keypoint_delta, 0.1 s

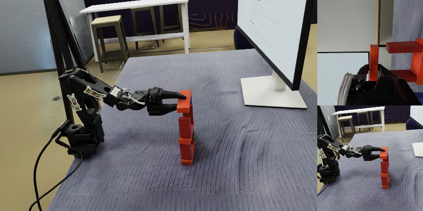R 22 308 555, 98 1 -18, 0 100 1, 14. Camera 483, -6 50 87, 99 12 0

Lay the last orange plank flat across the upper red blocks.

R500507495500511500500483500
